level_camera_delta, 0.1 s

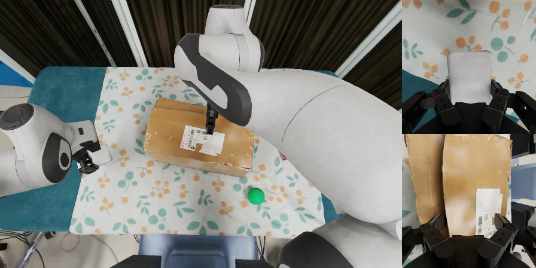R 31 630 280, -7 90 -42, -16 -43 -89, 85. L -378 721 190, 0 100 -1, 40 0 -92, 66. Camera 839, -1 93 36, 100 1 0

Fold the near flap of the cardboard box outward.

R500483493501500500500 L471475499500500500460
